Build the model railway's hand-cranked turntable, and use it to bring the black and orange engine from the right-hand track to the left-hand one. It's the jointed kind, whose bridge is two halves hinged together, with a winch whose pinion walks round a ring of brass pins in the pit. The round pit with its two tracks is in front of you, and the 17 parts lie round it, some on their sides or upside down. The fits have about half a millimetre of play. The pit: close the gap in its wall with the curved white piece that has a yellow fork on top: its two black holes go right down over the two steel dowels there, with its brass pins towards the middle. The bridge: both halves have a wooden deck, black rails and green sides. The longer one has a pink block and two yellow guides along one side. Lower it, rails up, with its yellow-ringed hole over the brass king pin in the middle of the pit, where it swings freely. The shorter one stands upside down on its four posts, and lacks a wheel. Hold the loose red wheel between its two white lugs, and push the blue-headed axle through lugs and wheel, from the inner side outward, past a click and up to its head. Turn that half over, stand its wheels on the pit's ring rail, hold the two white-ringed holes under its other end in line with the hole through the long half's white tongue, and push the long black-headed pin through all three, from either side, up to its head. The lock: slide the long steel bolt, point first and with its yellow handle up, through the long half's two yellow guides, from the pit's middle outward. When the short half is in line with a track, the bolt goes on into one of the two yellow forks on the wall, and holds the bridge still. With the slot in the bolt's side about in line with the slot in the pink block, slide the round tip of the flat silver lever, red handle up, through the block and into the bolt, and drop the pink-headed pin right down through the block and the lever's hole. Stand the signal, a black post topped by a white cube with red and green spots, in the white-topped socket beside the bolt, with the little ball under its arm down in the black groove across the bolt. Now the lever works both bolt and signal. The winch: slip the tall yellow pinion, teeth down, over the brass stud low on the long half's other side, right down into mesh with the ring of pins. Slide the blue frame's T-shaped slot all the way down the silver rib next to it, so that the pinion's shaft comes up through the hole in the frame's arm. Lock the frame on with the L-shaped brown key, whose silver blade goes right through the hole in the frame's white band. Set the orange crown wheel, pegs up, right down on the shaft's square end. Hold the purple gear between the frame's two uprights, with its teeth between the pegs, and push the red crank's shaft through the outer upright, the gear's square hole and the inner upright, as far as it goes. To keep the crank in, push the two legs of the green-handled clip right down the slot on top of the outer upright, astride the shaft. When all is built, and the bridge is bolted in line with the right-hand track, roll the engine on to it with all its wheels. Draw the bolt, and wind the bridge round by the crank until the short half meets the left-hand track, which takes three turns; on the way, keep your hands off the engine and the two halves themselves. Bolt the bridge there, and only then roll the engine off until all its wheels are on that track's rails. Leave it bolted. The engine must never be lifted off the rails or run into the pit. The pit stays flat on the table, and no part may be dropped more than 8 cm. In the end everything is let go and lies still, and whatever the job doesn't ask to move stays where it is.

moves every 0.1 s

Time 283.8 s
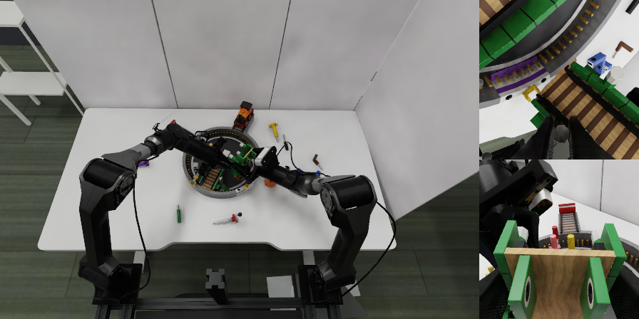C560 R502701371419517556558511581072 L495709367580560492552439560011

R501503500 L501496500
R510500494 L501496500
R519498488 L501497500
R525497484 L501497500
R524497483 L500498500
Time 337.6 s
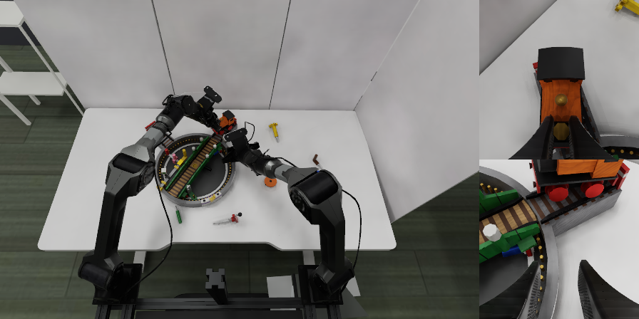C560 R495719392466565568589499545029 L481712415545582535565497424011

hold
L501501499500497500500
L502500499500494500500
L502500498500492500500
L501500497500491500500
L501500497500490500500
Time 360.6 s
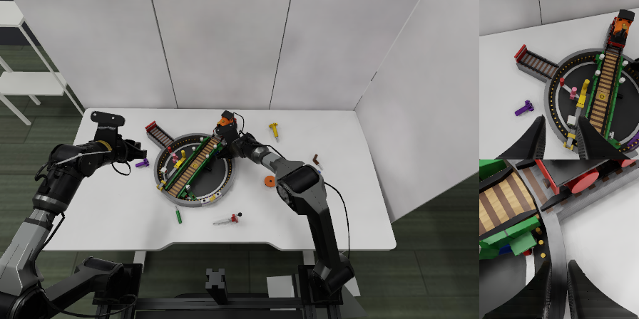C560 R492728395477585547589499545012 L428665358518574564597496477023

R502500501
R503500502
R504500502
R506500503501499500490
R508500504
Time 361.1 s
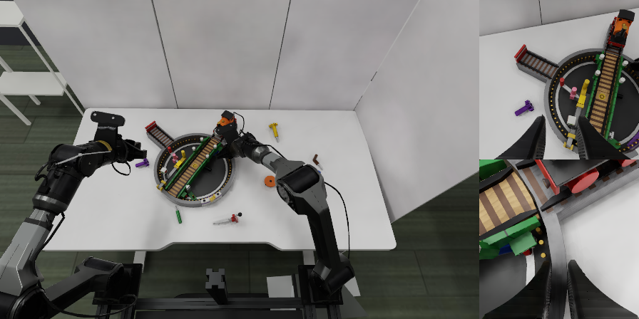C560 R492728395477585547589500545012 L428665358518574564597496477023

R510500506501498499490
R512500507
R514500508501497499490
R516500509501497499490
R519500510501497498490
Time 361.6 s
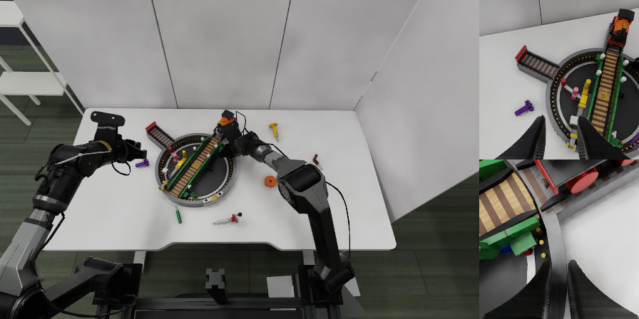C560 R493728396474585545588502547012 L428665358518574564597496477023

R520500511502498498490
R522500512502498498490
R523500513502498498490
R525500514502498497490
R527500514502498497490
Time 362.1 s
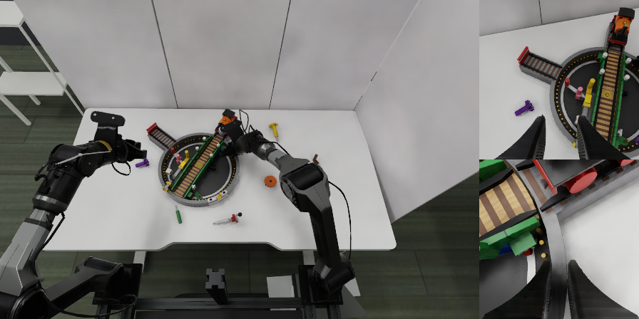C560 R495728397472585545586502550012 L428665358518574564597496477023

R528500514502499498490
R529500515501499497490
R530501516501499497490
R531500516
R531501515501500498490
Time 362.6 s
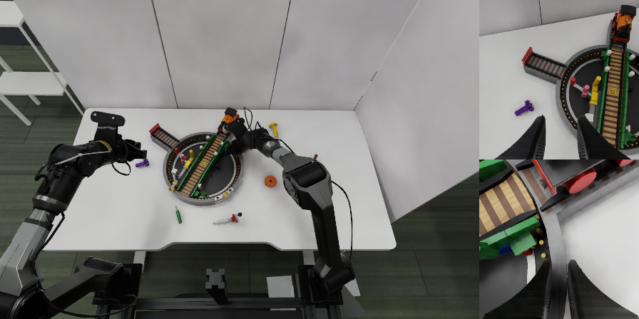C560 R499728400470585543584502554012 L428665358518574564597496477023

R532501515
R532500515501501498490
R532500515501501498490
R532500515
R532501515501501498490
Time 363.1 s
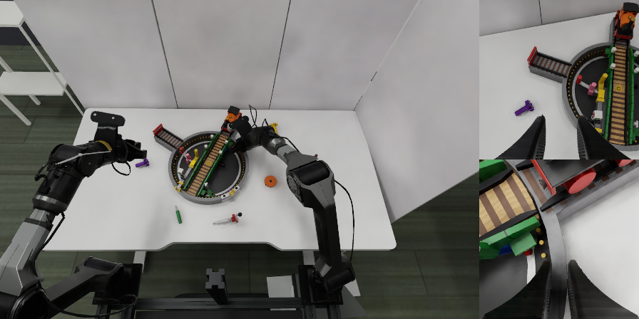C560 R503728402469585543582502557012 L428665358518574564597496477023

R531500515
R531500515
R530501515501502498490
R530501514
R530500514
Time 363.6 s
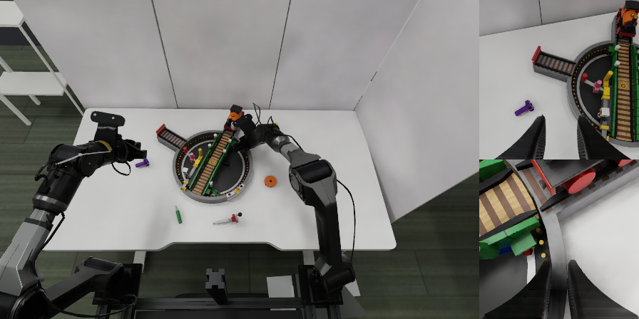C560 R506728404468585541581502559012 L428665358518574564597496477023

R529500514502502499490
R529501514502503499490
R528500513502503499490
R527500513501503498490
R526500512501503498490
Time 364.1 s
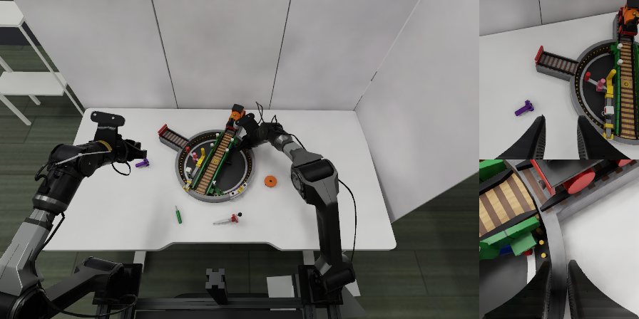C560 R508728405467585541580502560012 L428665358518574564597496477023

R526501512501503498490
R525500511502504498490
R524500511502504498490
R524500510502504499490
R524500510502504499490
R522501510501504498490
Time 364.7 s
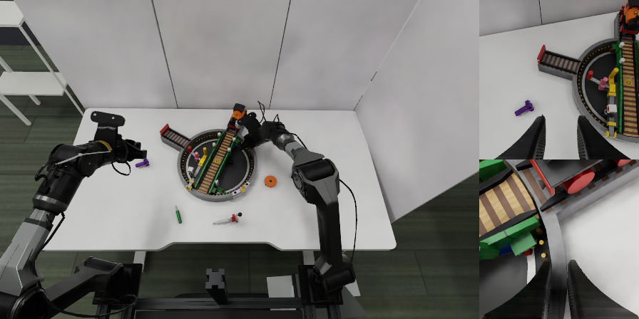C560 R510728406467585541580502560012 L428665358518574564597496477023

R518501508501504499490
R513500506501504499490
R510500505501503499490
R509500504501503500490
R508500504
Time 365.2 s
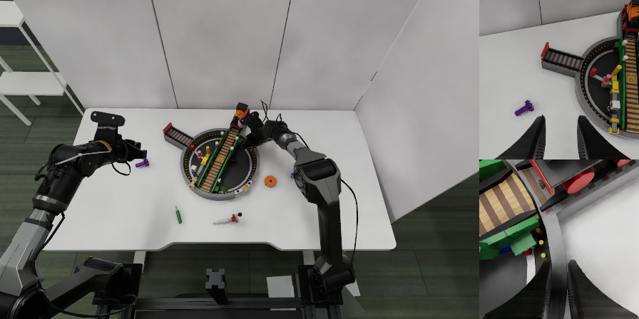C560 R512728407468585542580501559012 L428665358518574564597496477023

R507500503
R504500502
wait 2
R498500500
R498500500
R498500500
R498500500
R498500500
R498500500
R498500500
R498500500
R498500500500501500514
